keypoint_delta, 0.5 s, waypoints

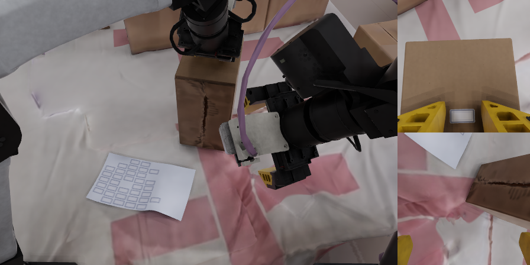R 91 382 272, -42 83 35, -27 -49 83, 94. L 26 336 442, 11 82 57, 98 1 -21, 31. Camera 554, 0 80 60, 100 0 0

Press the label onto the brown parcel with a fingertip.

R500500500501502496499498504 L500488500484501502514501496
